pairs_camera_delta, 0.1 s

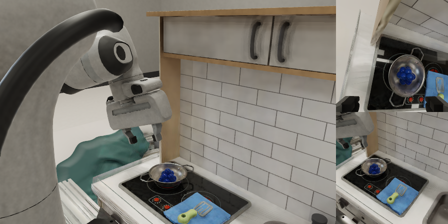R -61 67 713, 28 95 11, 75 -14 -65, 76. Camera 398, 0 -95 -32

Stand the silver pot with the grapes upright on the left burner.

position x=-5 y=-2 z=-9 rotation rx=-1.2 ry=+0.7 rz=+0.7 grip=+2
